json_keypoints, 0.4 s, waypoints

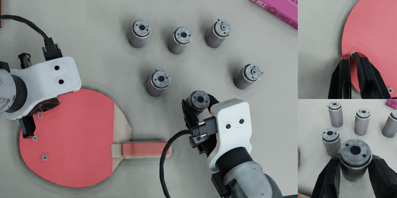R 308 -197 63, 87 27 -41, 29 -96 -1, 32. L 326 14 24, 14 -49 -86, -97 -25 -2, 7. Camera 147 -3 733, 24 -17 -96, -6 -98 16
{"right": {"points": [203.3, -229.4, 112.1, 300.1, -172.2, 62.9, 315.2, -221.4, 62.4]}, "left": {"points": [309.5, 72.8, 127.9, 313.3, 10.9, 24.2, 339.3, 17.6, 24.7]}}

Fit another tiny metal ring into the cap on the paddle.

{"right": {"points": [203.3, -188.1, 112.5, 283.5, -109.3, 64.2, 308.9, -150.1, 63.7]}, "left": {"points": [307.6, 72.0, 145.5, 311.4, 11.8, 41.1, 333.4, 17.5, 41.1]}}
